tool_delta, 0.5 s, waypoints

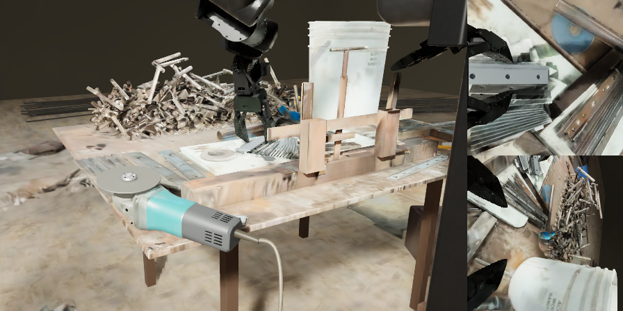R 506 126 1341, -66 56 50, 59 -2 80, 95. L 68 314 1167, 15 95 27, 91 -3 -42, 55. Camera 350, 0 29 96, 100 0 0

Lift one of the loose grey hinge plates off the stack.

L501515491502500501495
